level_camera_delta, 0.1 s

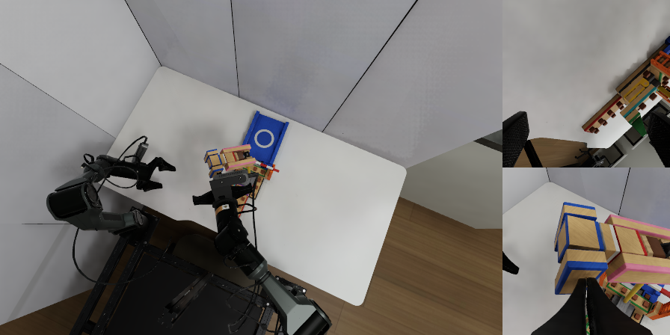R -94 801 154, -21 60 77, 97 5 22, 0. L -333 1054 204, 70 71 -4, 62 -58 53, 98. Camera 1151, 0 97 22, 100 0 0

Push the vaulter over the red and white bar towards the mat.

R482493536512505487500 L500500500500500500501
